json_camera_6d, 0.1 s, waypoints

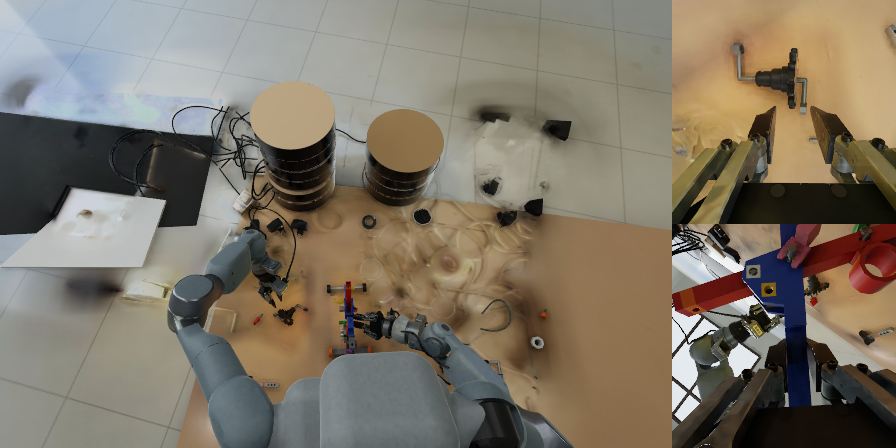R 45 316 1274, -88 -8 48, 4 97 24, 18. L -217 294 1423, 19 76 62, -53 61 -58, 33. Camera 1517, 0 -40 -92
{"right": {"position": [0.045, 0.316, 1.274], "rotation": [0.481, -0.226, 0.847, 0.039, 0.971, 0.237], "gripper": 0.018}, "left": {"position": [-0.217, 0.294, 1.423], "rotation": [0.825, 0.221, -0.521, -0.533, 0.614, -0.583], "gripper": 0.033}}

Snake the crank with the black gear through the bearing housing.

{"right": {"position": [0.045, 0.316, 1.273], "rotation": [0.477, -0.231, 0.848, 0.039, 0.969, 0.243], "gripper": 0.000}, "left": {"position": [-0.219, 0.316, 1.410], "rotation": [0.832, 0.272, -0.483, -0.475, 0.798, -0.370], "gripper": 0.036}}
